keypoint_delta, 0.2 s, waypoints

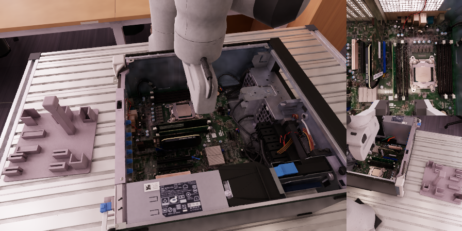R 42 364 336, -1 100 -1, -14 0 99, 27. Camera 510, -1 81 59, 100 1 0

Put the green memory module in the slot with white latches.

R501501498504500496502500505
